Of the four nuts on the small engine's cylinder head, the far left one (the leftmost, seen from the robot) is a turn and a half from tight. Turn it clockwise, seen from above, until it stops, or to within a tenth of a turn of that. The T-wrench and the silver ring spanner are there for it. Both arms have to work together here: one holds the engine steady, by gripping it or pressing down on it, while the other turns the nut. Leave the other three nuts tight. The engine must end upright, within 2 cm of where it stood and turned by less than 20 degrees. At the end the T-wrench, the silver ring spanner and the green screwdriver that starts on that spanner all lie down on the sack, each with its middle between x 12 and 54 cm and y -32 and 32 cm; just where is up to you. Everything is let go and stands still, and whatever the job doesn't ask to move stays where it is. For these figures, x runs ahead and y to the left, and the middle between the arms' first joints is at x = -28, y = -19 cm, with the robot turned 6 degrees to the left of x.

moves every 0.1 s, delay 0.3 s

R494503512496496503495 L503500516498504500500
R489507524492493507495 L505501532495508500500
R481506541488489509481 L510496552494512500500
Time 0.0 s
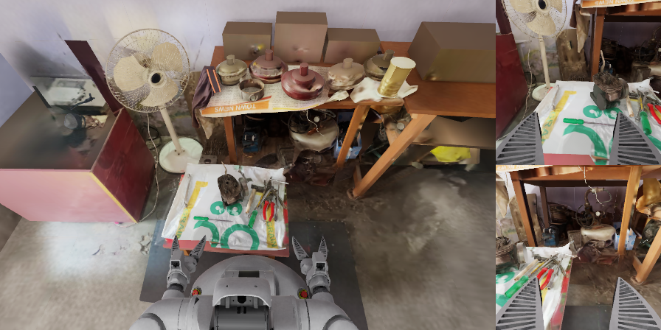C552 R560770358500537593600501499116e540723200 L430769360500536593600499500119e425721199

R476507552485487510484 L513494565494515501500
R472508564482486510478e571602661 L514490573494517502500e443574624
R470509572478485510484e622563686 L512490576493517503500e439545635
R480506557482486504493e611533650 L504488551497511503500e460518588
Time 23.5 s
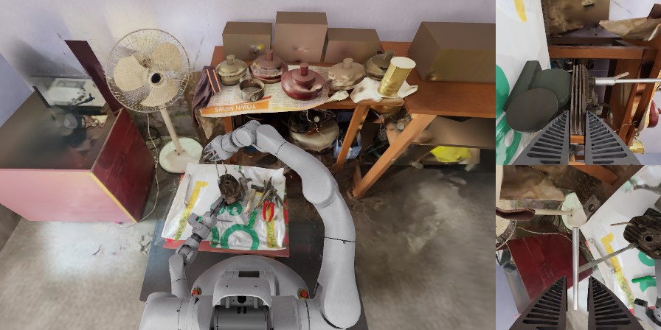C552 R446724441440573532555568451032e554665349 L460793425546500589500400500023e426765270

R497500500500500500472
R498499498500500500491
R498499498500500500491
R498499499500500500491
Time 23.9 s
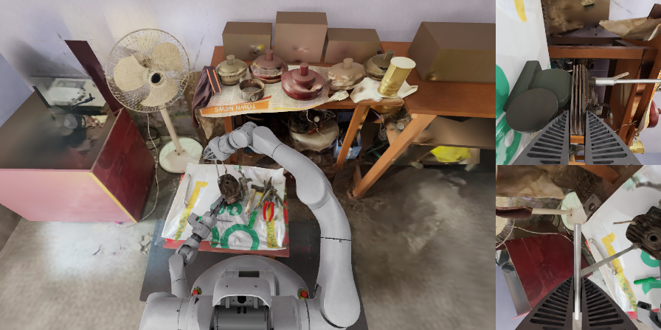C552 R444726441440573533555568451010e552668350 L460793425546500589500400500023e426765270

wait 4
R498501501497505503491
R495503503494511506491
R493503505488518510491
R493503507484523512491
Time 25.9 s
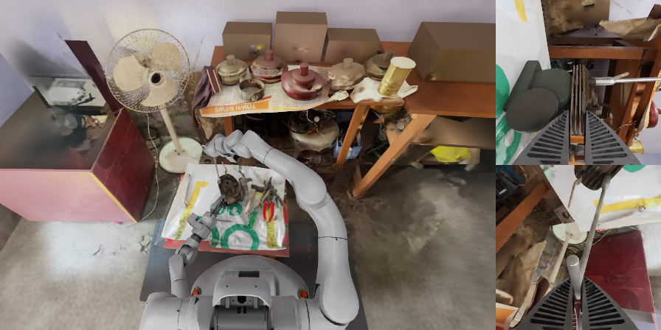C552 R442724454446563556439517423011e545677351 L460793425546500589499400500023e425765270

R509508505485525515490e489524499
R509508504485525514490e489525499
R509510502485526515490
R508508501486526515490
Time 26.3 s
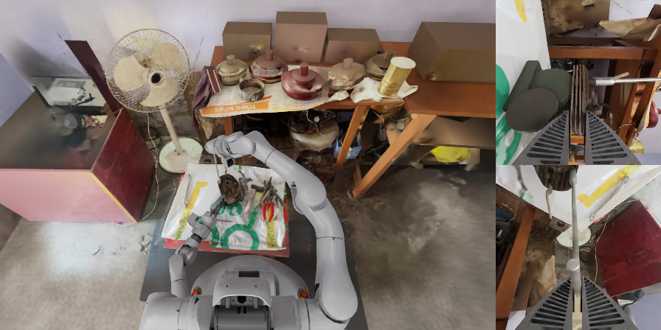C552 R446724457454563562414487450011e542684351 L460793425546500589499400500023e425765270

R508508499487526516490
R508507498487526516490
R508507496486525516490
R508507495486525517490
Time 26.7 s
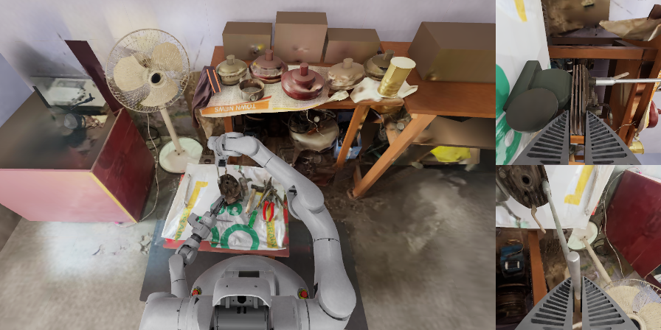C552 R451725459465566566409461490011e539692350 L460793425546500589499400500023e425765270

R508506493486525517490
R508506491486525517490
R504505491489519513490e497499499
R501505491492512508490e501495501
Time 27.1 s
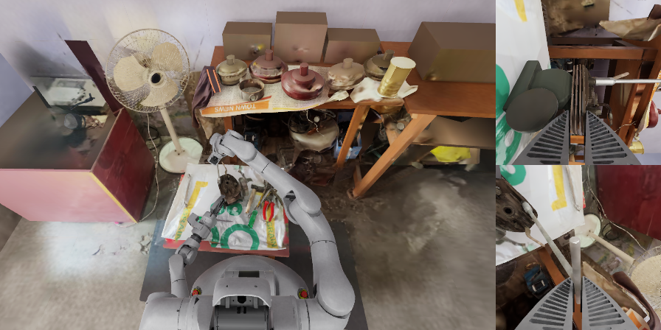C552 R456726459473571565425442532011e536698349 L460793425546500589499400500023e425765270

R503504494496506503491
R502504496
R500505497
R501505498
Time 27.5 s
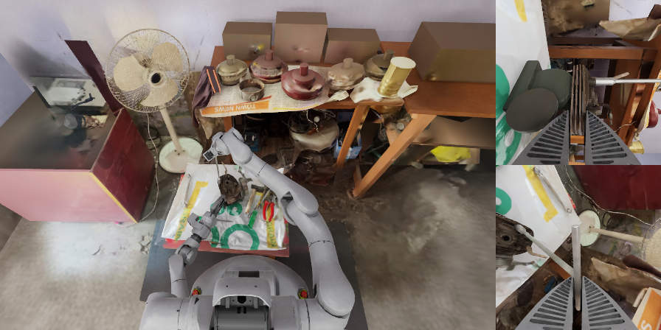C552 R458726457476574563442437551010e535698349 L460793425546500589499400500023e425765270

R501505498
R501505498
R501504498
R500504498
R500504498
R501504498
R501504498
R501504498
R501504498
R500503498499498498491
R499502499500496497491
R499501499501497498491
Re505497502
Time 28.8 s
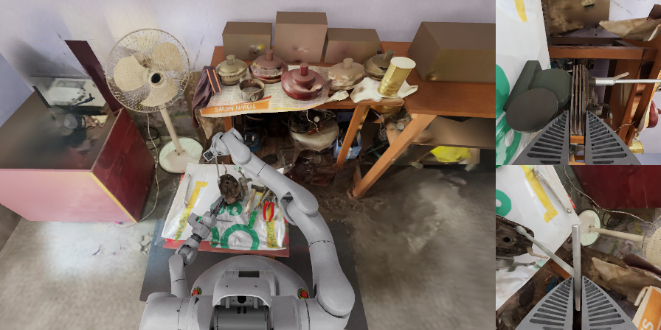C552 R458726457475574563441437551010e535698349 L460793425546500589499400500023e425765270

R501502500500500500533e504496501
R502502500499500500533
R502501501500500499525
R501499502500500499507
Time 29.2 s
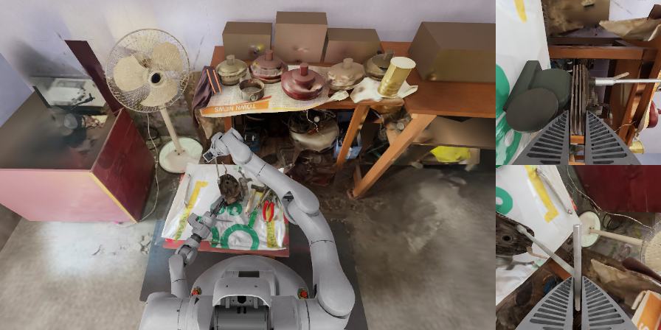C552 R457726456475574563439438549017e536697349 L460793425546500589499400500023e425765270

R501498501500500500505
hold
hold
R503491493503502501500
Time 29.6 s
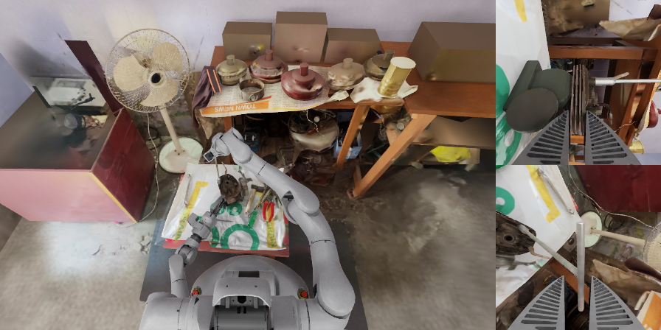C552 R457726456475574562438438549038e536697349 L460793425546500589499400500023e425765270

R506482485506504501500
R510474477511500497500
R512468471514497494500e544488506
R513467472517488484500e549472506
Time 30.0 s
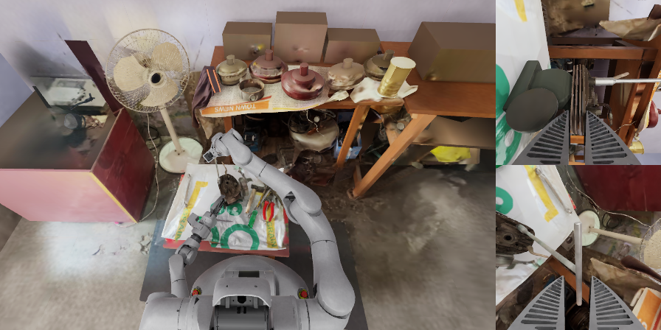C552 R458722453476571566440436548038e541697350 L460793425546500589499400500023e425765270

R514459477521480476500
R509468482520474471500
R506480486517472468500e533455496
R503485491516472467500e526450494
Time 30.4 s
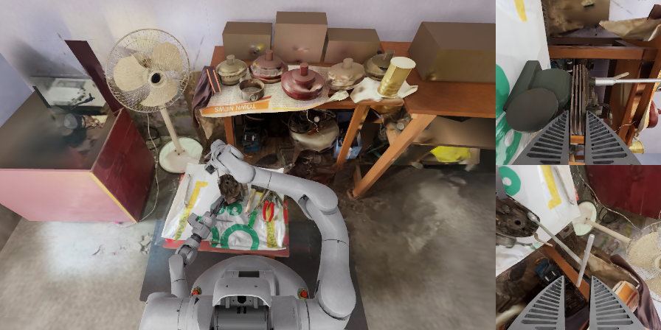C552 R462711441478559577421443521038e556690351 L460793425546500589499400500023e425765270

R502481495516472468500
R500486496515472467500
R501492497514472467500
R500495498514471468500
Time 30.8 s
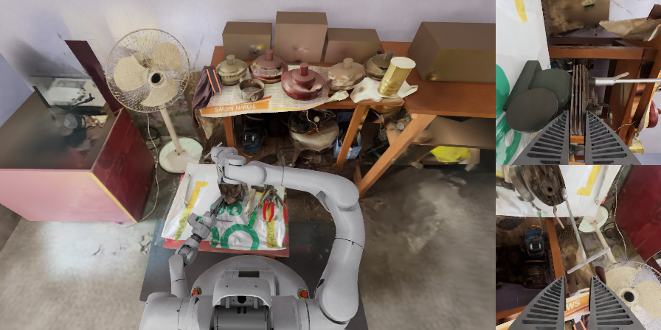C552 R462707436471554579404486474038e567676349 L460793425546500589499400500023e425765270

R500497498514471468500
R500499498514471469500
R498500497514470470500
R497503496513470473500
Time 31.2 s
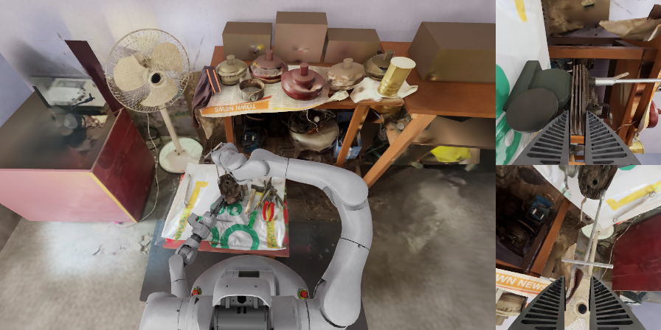C552 R461706435463553576429537440038e569664347 L460793425546500589499400500023e425765270

R500501497507482484500
R498501497507480484500
R494503499510469478500
R492504497510463476500
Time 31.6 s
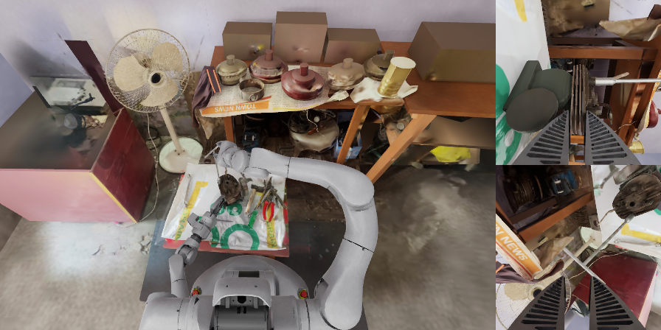C552 R460707434454556569473566430038e572656344 L460793425546500589499400500023e425765270

R490503499507461479500e503506501
R487503501504464484500e489519511
R494509501501477490500
R494509500499485493500
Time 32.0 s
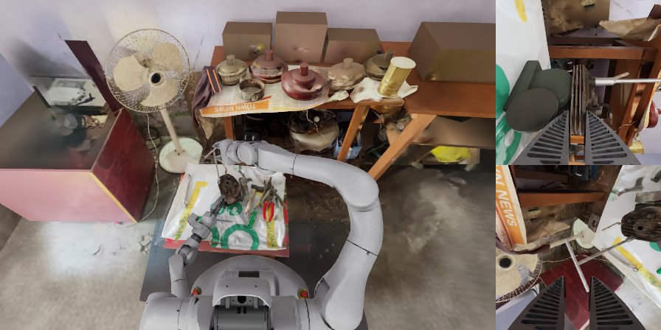C552 R457709434443565551532574441038e573654342 L460793425546500589499400500023e425765270

R494508501497486494500
R495505500498491497500
R497504500
R499501499
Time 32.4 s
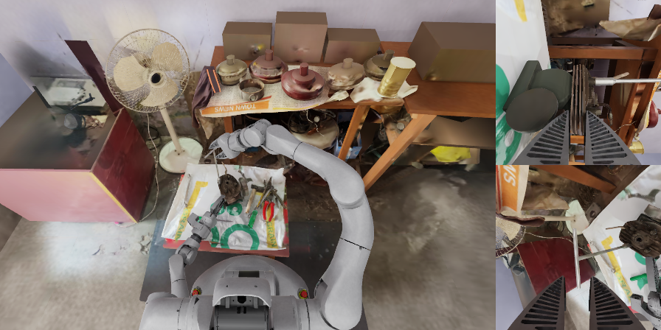C552 R455712434440572534556568453038e568660346 L460793425546500589499400500023e425765270

hold
hold
R493508504500500500496
R486516510
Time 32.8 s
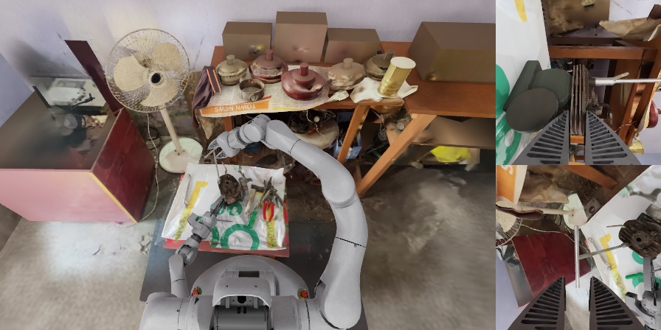C552 R454712435439573532557568454038e564663348 L460793425546500589499400500023e425765270

R480523511501499500495
R478525510
R481523507500500500495
R485519506
R490513504499500500494
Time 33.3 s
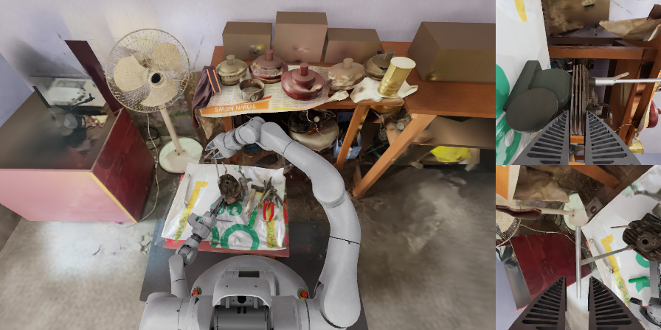C552 R448720439439573532558568455035e558667349 L460793425546500589499400500023e425765270

R493508503499500500495
R496504501500500500471
R498502499500500500472
R500500500500500500491
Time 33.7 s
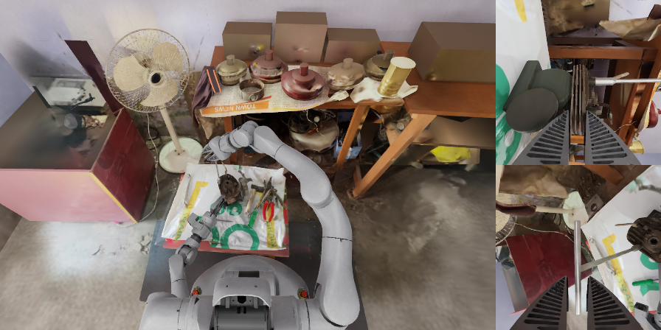C552 R444725441440573532557568454028e552672351 L460793425546500589499400500023e425765270

R500500500500500500491
R500500500500500500491
hold
hold
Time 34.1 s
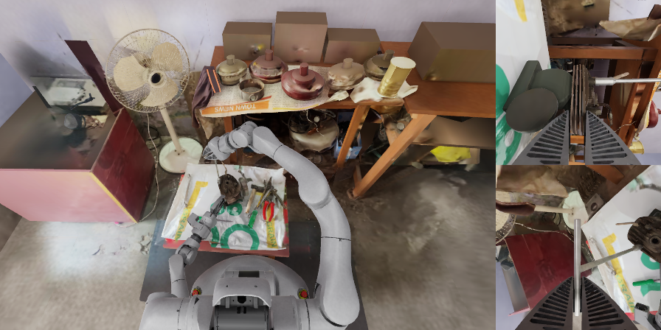C552 R443726441440573532558568454009e551672351 L460793425546500589499400500023e425765270

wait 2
R498502501497505503491
R496504502494510505491
R494504504489517509491
R492504506485522512491
R493504507484524513490
R494504506484524513490
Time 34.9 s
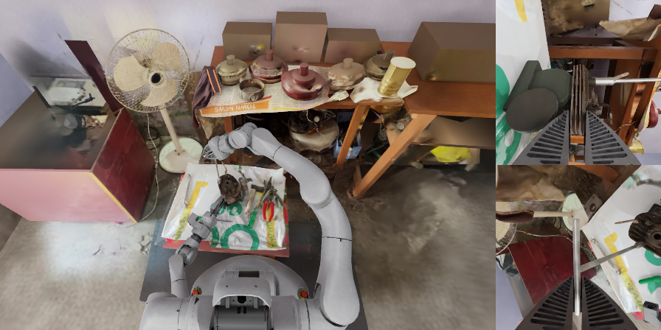C552 R442725444439571536545568442010e552673351 L460793425546500589499400500023e425765270

R495504505484523513490
R496505505484523513490
R497505505485524514490
R498505505486525514490
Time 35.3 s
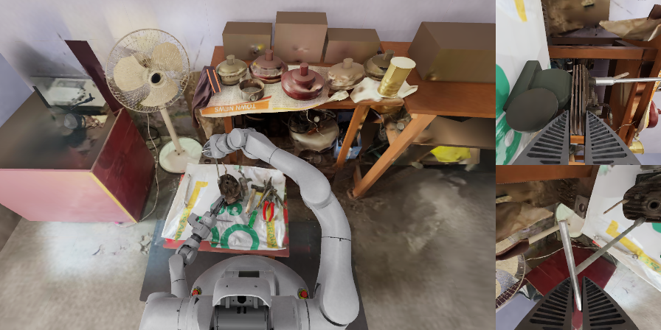C552 R441725449440567543506558419013e550674351 L460793425546500589499400500023e425765270

R499505503485524514490
R498505502485523515490
R500506502486523516490
R503506504486523515488
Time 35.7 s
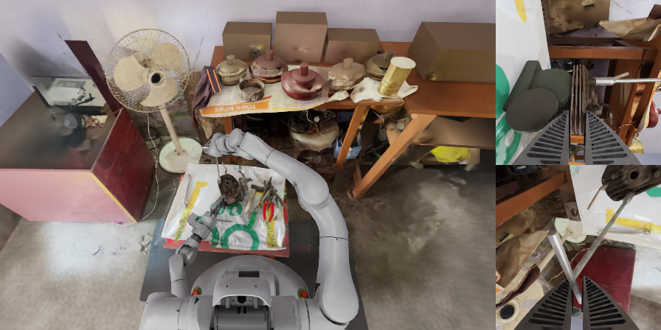C552 R442724454444564552464538415014e546678351 L460793425546500589499400500023e425765270

R506507505486523515490
R506507504486523515490
R506507503485523515490
R507508503485523514490
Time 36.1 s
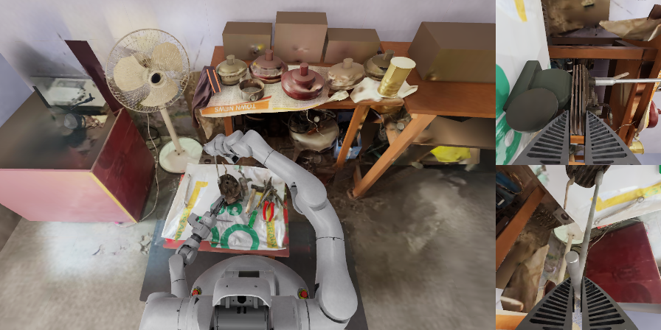C552 R443724456448562559431510429011e542684351 L460793425546500589499400500023e425765270

R507508503486524514491
R506507502486524514491
R506507500486524515491
R506507499487524515490
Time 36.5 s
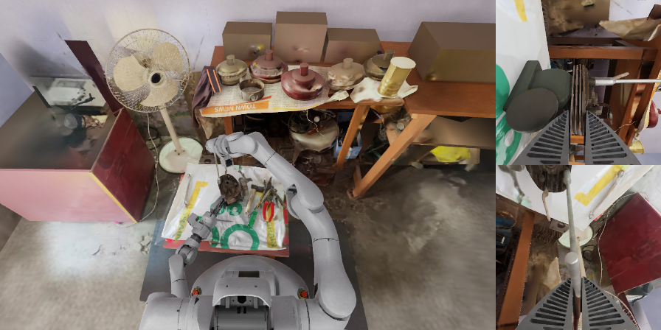C552 R447724459456564564411481458010e537691350 L460793425546500589499400500023e425765270

R506507498487524515490
R506506496487524516490
R505506495487524517490
R504506494487523517490
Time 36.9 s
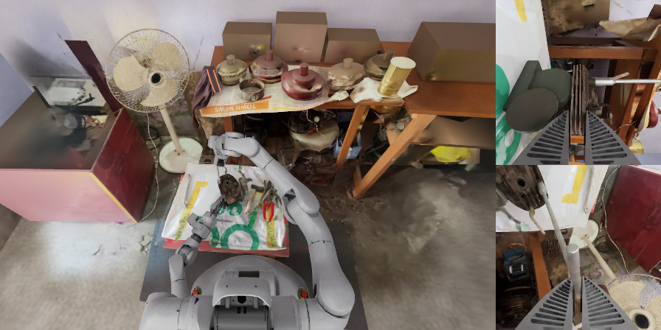C552 R452725460466567566410457497011e533698348 L460793425546500589499400500023e425765270

R503506493487523517490
R503506492487523518490
R503506491488523518490
R503506490488524517490
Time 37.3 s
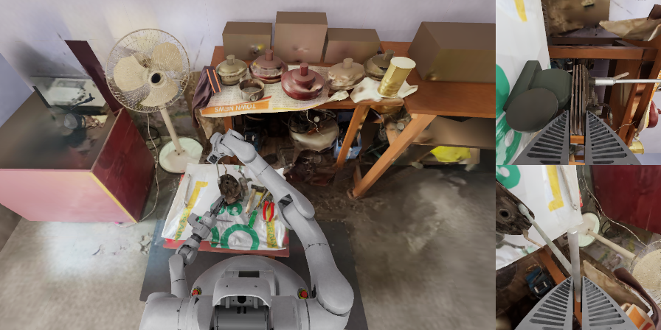C552 R456725460473570565428440535011e530703346 L460793425546500589499400500023e425765270

R503505491490518513490
R503505492493511509490
R500505493495505504490
R498505494497501501490
